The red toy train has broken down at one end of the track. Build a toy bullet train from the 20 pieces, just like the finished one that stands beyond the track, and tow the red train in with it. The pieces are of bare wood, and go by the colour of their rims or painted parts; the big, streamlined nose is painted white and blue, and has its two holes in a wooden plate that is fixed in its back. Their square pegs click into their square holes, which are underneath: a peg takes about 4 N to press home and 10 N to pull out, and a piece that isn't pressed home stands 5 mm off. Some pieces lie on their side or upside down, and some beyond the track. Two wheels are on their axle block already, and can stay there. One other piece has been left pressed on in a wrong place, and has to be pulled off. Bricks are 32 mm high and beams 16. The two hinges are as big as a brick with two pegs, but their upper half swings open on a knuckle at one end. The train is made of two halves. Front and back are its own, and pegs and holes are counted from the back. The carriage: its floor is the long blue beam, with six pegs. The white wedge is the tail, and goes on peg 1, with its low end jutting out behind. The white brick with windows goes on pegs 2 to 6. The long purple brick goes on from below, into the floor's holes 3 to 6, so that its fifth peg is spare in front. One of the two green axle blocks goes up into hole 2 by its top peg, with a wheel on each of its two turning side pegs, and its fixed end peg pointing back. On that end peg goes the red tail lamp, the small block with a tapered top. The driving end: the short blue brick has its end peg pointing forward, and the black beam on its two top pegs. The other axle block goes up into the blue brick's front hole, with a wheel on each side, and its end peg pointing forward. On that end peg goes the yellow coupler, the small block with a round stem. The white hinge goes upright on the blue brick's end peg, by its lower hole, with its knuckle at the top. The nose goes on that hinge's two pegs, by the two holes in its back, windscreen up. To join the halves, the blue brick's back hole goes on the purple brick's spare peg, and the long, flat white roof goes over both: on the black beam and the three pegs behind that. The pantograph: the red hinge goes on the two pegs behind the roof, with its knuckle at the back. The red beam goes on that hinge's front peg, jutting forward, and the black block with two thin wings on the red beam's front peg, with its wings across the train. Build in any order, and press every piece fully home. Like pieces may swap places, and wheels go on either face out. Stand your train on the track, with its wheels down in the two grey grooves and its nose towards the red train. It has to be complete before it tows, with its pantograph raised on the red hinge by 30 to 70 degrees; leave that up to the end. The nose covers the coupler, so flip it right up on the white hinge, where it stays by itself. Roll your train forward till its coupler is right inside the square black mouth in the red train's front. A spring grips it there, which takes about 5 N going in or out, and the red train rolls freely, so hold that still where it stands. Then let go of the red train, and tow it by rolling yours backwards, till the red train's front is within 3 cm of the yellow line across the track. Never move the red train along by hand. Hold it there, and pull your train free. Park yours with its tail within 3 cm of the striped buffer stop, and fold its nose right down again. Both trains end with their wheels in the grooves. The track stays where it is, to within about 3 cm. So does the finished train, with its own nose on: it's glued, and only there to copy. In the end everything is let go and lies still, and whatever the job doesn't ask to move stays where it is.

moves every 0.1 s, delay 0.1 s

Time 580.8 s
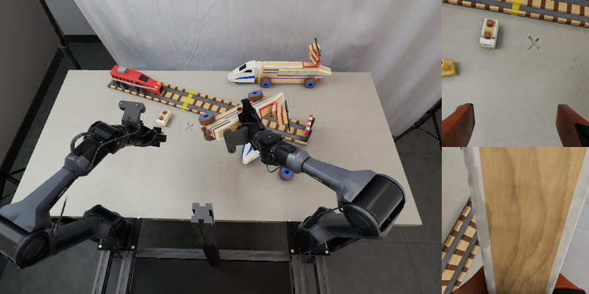C559 R512670381478552583478415548031 L441672367517581556597494478071

R523477506505506505490 L534494508502504497500
R526476505506507505490 L539497506501505498500
R533473505506509506490 L545498506500507498500
R524478504505506505490 L535498505501505498500
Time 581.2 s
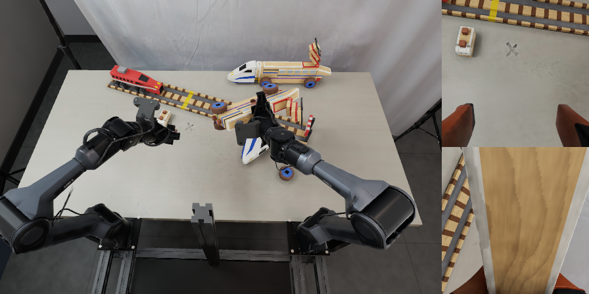C559 R522663383484547587486412545031 L452671368522581555596492473071

R525478502506507504490 L535500504500505499500
R528477500506507504490 L539503502500506499500
R534474500507509505490 L545506501499507500500
R526478501506507504490 L535504501500505500500
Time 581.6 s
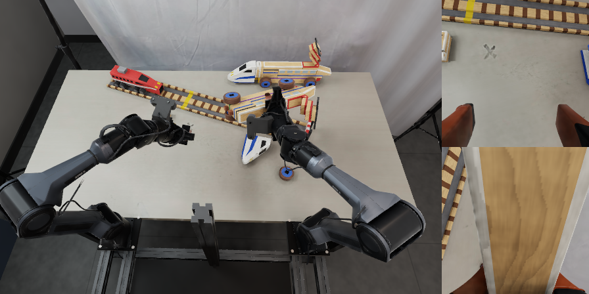C559 R532657384491541591494409541031 L463672368525582552594491468071

R526479498506507504490 L536506500500505500500
R528478496507507504490 L539508499499506501500
R534474495508509504490 L545510498499508502500
R524478496507506503490 L535508499499506501500
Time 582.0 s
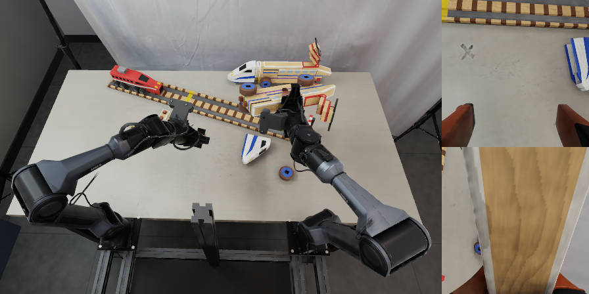C559 R542653383499536593500407536031 L473675366526583549593492464071

R524478494507506503490 L534509498499506501500
R527478492508507503490 L537512497499506502500
R533475490509509503490 L544514495499507503500
R522480493507506503490 L533511496500505502500
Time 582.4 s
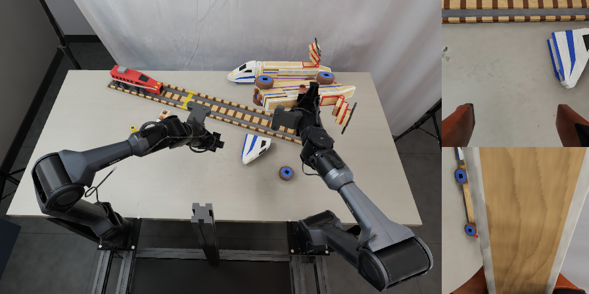C559 R554646380510529595507404528031 L485679365527585544590493457071

R509486496504502502490 L532511495500506502500
R499491499 L535513494499506503500
R496493500502498500490 L542516493499507503500
R496492500502498500490 L531512494500505503500
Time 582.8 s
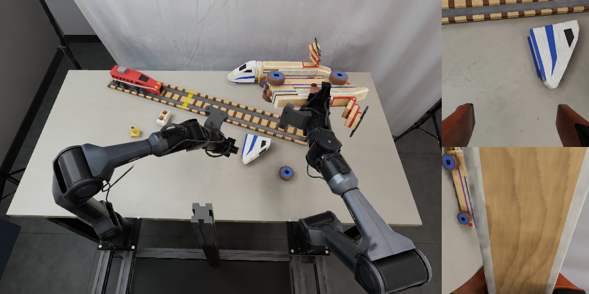C559 R559644379514526595510404525031 L496683363528587541587495451071

R496492500502498501490 L530513494500505503500
R496493500502498500490 L533514493500506503500
R496493501502498501490 L540517491500507503500
R496494501 L529513492500506502500
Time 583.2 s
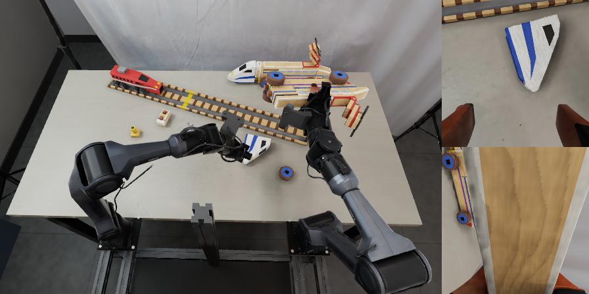C559 R559643379514526596509404525031 L506688361527588539584498446071

R497495501 L530513492500506502500
R499498500 L534514492501506502500
L541516489501507502500
L530513490501506502500
